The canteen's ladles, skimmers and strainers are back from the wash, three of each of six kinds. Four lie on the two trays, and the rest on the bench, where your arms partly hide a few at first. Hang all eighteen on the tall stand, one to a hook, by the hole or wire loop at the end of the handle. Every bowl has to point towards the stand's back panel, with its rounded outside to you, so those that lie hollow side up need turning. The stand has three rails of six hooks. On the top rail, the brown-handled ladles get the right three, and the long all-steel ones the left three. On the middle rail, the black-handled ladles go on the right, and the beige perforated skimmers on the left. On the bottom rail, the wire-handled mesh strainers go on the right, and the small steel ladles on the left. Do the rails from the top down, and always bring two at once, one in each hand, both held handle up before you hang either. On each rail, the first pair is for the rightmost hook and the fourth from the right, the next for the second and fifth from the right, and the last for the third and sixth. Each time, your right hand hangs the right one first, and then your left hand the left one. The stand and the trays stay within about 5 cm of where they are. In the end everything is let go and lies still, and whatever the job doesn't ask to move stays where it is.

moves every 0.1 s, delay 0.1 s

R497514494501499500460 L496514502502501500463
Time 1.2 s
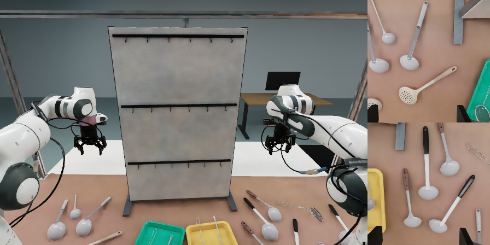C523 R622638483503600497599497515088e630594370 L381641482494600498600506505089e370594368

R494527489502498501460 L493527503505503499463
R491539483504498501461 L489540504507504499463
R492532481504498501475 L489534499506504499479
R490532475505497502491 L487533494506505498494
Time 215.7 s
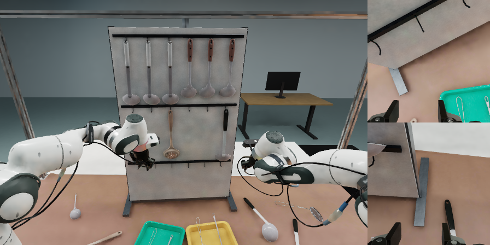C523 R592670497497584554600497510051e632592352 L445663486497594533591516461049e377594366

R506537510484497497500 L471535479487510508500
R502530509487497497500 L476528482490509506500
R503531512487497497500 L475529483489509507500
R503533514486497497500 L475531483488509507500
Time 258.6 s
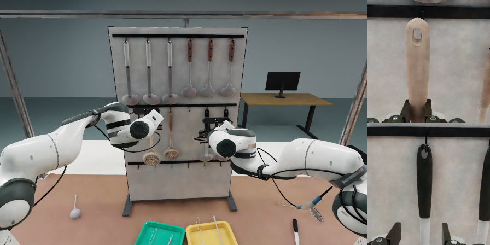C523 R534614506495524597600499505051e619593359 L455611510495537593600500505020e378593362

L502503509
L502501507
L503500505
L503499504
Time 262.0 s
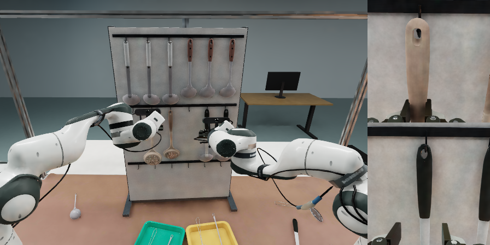C523 R534614506495524597600499505051e619593359 L455614515494537593600500506020e379594366

L500504514
L500504512
L500504511
L500506509
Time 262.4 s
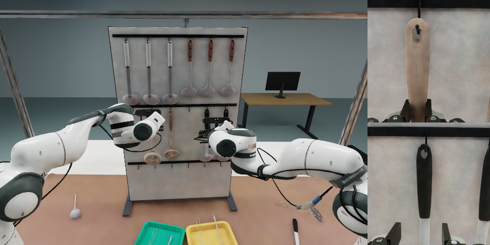C523 R534614506495524597600499505051e619593359 L455615517494537593600500507020e379594368

L501507508
L501507507
L501509506
L501511505
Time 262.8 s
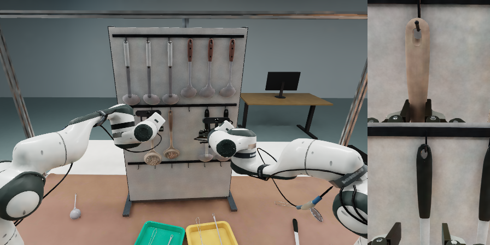C523 R534614506495524597600499505051e619593359 L455616517493536593600500507020e380594369

L501512504
L501511504
L501511503
L501511503498502499490
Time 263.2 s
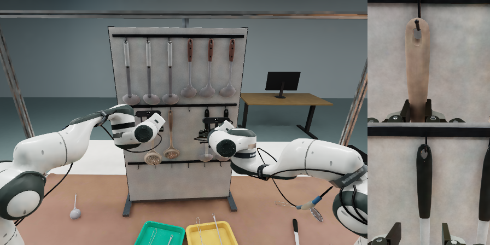C523 R534614506495524597600499505051e619593359 L455616518493535593600500507020e380595369

L501511503498502499490
L501511503498502499490
L501511502498502499490
L501510501
L501510501
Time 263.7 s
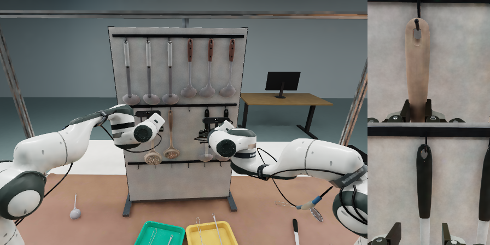C523 R534614506495524597600499505051e619593359 L455617518495535593600499506020e380595369

L501510500
L501510500
L501510500
L500510500498500500529
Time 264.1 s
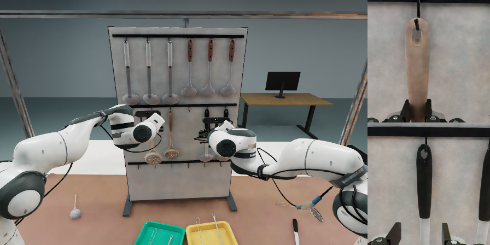C523 R534614506495524597600499505051e619593359 L455617519495535593600499506020e380595370

L501510500498500500529
L501510500498500500529
L501507500499500499521
L501497499500500499508
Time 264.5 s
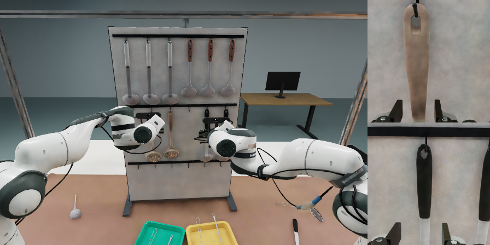C523 R534614506495524597600499505051e619593359 L455621519495538592600500506049e380595370

L500491498
L499489498
L499490498
L499492497
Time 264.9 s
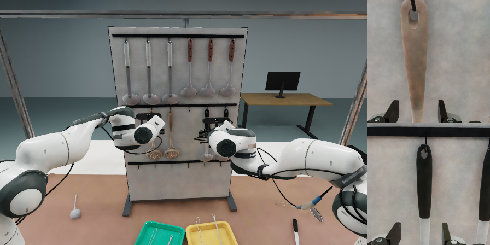C523 R534614506495524597600499505051e619593359 L456620519495537593600499505049e380595371

L498495497
L498498497
L498500497
R512509499495501501500 L499496484
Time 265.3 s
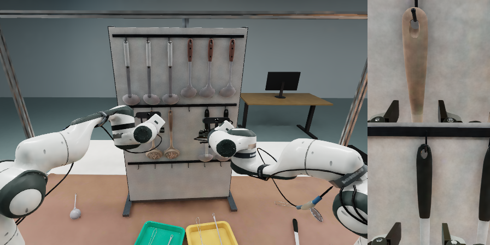C523 R534614506495524597600499505051e619593359 L456619519496536593600499505049e380595370

R524519497491502502500 L500492471
R524520496491502502500 L500492470
R531524492489502501500 L496491462
R534527488488502501500 L492492457
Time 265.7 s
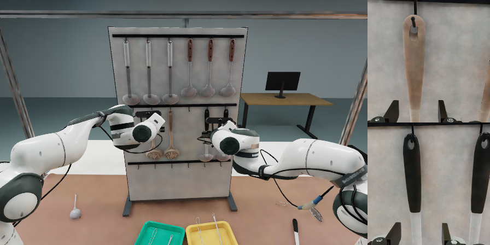C523 R540618507496530595600503503051e620593357 L457615513497536593600497504049e379594365

R529523487490502500500 L491496464498499502500
R530523487490502500500 L480503464496497501500
R530525487489502501500 L470510466494496500500
R528525487489502501500 L465514469493496500500
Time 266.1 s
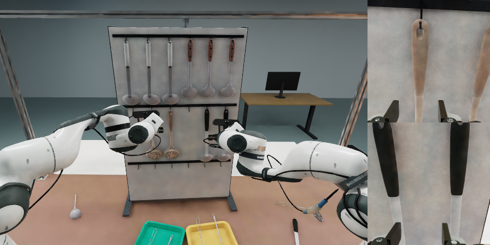C523 R549624506498540592600504500051e621593354 L455613503497539592600496505049e377593356

R528525488489502501500 L458519473493495500500
R528525488489501501500 L455523477492495499500
R528525487489501501500 L453527480492495498500
R520519488492500501500 L465522485493497499500
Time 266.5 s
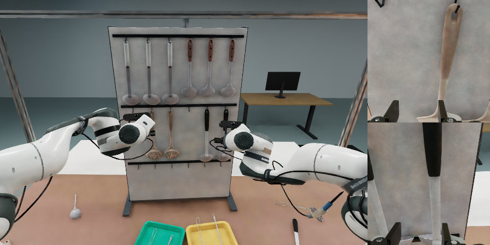C523 R557631505500548588600506497051e622593351 L443618497493546589599494511049e374593347

R520519488492500501500 L466522485493498498500
R521521488491501501500 L467522484493498498500
R524524488489501501500 L462525483492498497500
R519520489491500500500 L470520486494499498500
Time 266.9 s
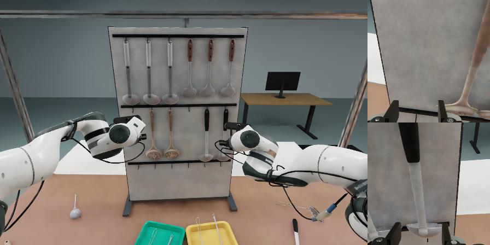C523 R564635504500554584600508495051e624593349 L432624495490552585598492516049e371594342

R520520488491500500500 L469520485494499498500
R521522487490501501500 L468521484494499497500
R524525486489501501500 L464524483492498497500
R519520487491501500500 L471519486494499498500
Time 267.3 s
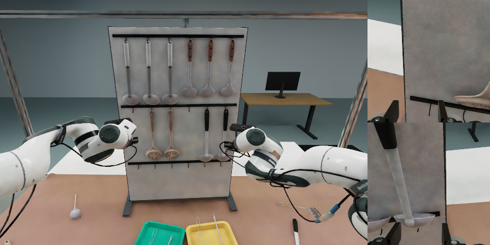C523 R570640503500560580599509493051e626592348 L422630492489558581597489520049e368595338

R520521487490501500500 L470520485494499498500
R521522486489501500500 L469521484493499497500
R525525485488501501500 L464524482492499497500
R519520486490501500500 L472519485494499498500
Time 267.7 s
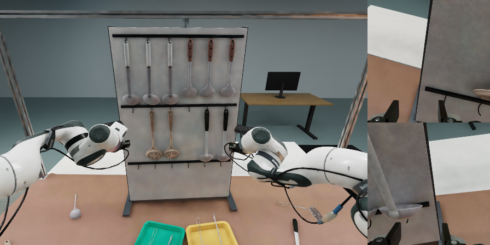C523 R577645502501566575599510490051e627592348 L412635489489564576596488524049e365596334

R520521486490501500500 L470519484494499498500
R520522485489501500500 L470521483493499497500
R523525484488500501500 L465524482492498497500
R517520486490500501500 L472519484493499498500
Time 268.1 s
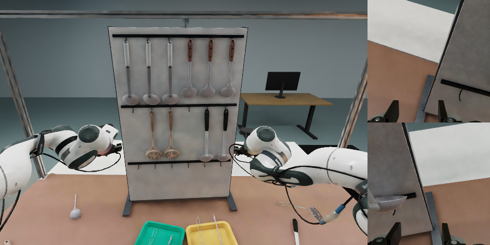C523 R584650501502571570599510487051e629592348 L402641487489568572595485528049e362597331

R518521485490500501500 L470519483493499498500
R518522484489500501500 L469520482492498498500
R521525484488500501500 L464523480491498497500
R515519485490499501500 L472519483493498498500
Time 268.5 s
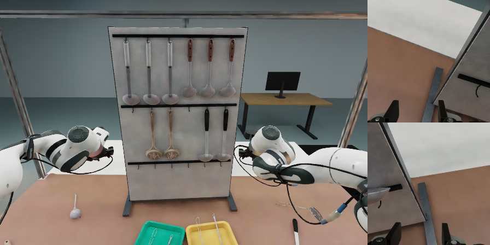C523 R591656500503576565598510484051e630592348 L392646484489573567593484532049e359598328

R516520485490499502500 L472519482492499498500
R516521485489499502500 L470520481492498498500
R520524484488500502500 L465523480491498497500
R514519486490499502500 L473518483493499498500
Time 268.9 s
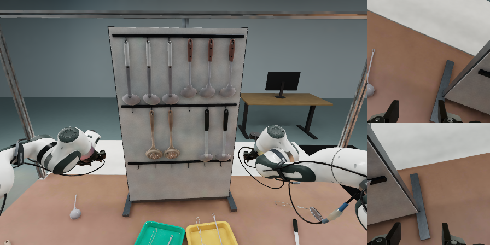C523 R598660499503581559598510482051e631592348 L382652481490578562592483537049e356599326

R513520486489499502500 L472518483492499498500
R513522486489499502500 L470519482492499498500
R516525486488499503500 L465521481491498497500
R511521489490499502500 L472517484493499498500
